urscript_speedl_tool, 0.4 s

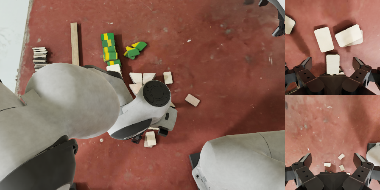R 323 609 401, 1 100 -2, 23 -2 -97, 85. L -10 946 196, -13 99 -3, -29 -7 -96, 85. Camera 966, 0 95 31, 100 0 0

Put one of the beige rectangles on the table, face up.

speedl(in_tool([0.000, 0.000, 0.000, 0.00, 0.00, 0.00]), a=5) # right
rq_move(0) # right
speedl(in_tool([-0.002, 0.001, -0.001, 0.00, 0.00, 0.00]), a=5) # left
rq_move(0) # left
